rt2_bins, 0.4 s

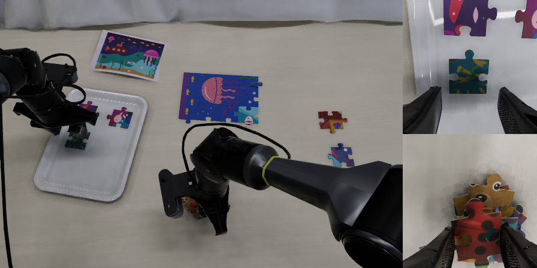R 233 -10 42, 1 5 -100, 97 22 2, 39. L 382 283 56, 3 -7 -100, -17 -98 6, 53. Camera 4 -1 754, 47 0 -88, 1 -100 0

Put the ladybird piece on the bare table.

0 128 126 128 128 128 128 170 128 128 128 128 128 128 119
